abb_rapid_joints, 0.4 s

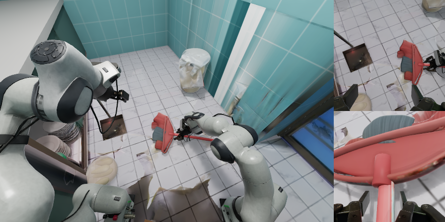R joints 38 41 -13 -108 82 132 -120, 524 14 35, -7 70 -71, 98 -7 -17, 55. L joints -4 -45 -6 -109 0 91 -9, 350 316 684, 46 -1 -89, -1 -100 0, 88. Camera -66 63 1122, 63 3 -77, 4 -100 0
T_ROB_R: MoveAbsJ [37.7,40.7,-12.5,-108.4,81.7,131.5,-120.2], vmax, fine, tool0;
T_ROB_R: g_MoveTo 54.5;
T_ROB_L: MoveAbsJ [-4.5,-44.5,-5.7,-108.9,0.1,91.2,-8.7], vmax, fine, tool0;
T_ROB_L: g_MoveTo 87.8;

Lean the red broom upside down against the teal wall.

T_ROB_R: MoveAbsJ [38.5,40.5,-12.8,-108.4,81.6,133.4,-119.7], vmax, fine, tool0;
T_ROB_R: g_MoveTo 0.3;
